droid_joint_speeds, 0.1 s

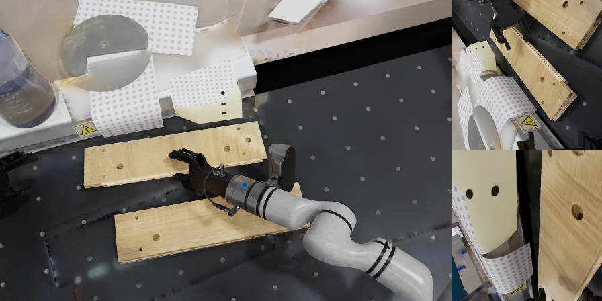R joints 16 117 -119 -87 -143 -22 280, 446 35 52, 66 64 -38, -55 7 -83, 49. L joints -35 -71 88 43 74 80 -13, 475 293 142, 44 -62 -65, -37 53 -76, 61. Camera 155 21 781, 38 -11 -92, -28 -96 0

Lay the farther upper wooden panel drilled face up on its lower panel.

[0.00, 0.01, 0.01, -0.04, -0.04, -0.04, 0.00, 0.20, 0.00, 0.00, 0.00, 0.03, 0.00, 0.00, -0.02, 0.01]
